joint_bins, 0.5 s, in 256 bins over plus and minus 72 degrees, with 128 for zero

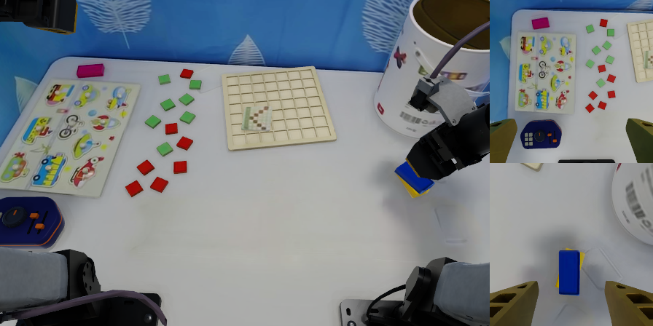R joints -24 75 48 -51 -18 -58, 244 -281 86, 30 22 -93, 59 -81 0, 56. L joints 12 76 97 -85 6 12, 269 271 300, 45 0 -89, -1 -100 -1, 94. Camera -81 -12 539, 55 4 -83, 4 -100 -3

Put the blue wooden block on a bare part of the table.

126 129 121 135 128 127 152 128 128 128 128 128 128 255
